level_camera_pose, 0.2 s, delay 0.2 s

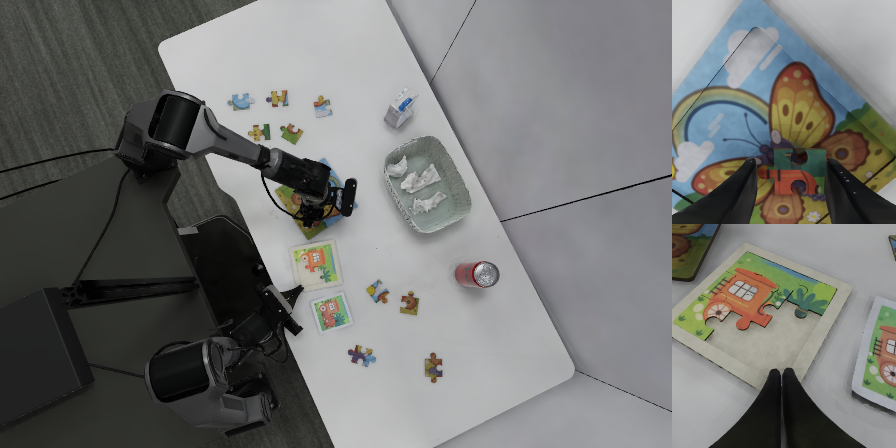R -86 1016 -41, 60 58 54, 68 -1 -74, 0. L -42 999 168, -1 100 -3, -23 -3 -97, 39. Camera 1032, 1 99 12, 100 -1 0
R478754240560558554568499426000 L490750292499600497477497403039

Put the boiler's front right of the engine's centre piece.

R478755239560560553567499426000 L489749261503600493509492401035
